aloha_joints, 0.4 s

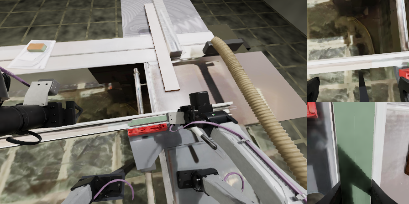R joints 7 78 48 -38 -8 -89, 296 -172 103, 37 19 -91, 92 9 39, 26. L joints 13 74 89 -79 6 11, 271 274 295, 45 0 -89, 1 -100 1, 90. Camera 133 -5 637, 42 -5 -90, -6 -100 3
[0.227, 1.288, 1.558, -1.383, 0.111, 0.193, 1.00, 0.117, 1.356, 0.845, -0.658, -0.142, -1.553, 0.29]

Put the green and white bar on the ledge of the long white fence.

[0.227, 1.288, 1.558, -1.383, 0.111, 0.193, 1.00, 0.118, 1.442, 0.867, -0.671, -0.136, -1.552, 0.00]
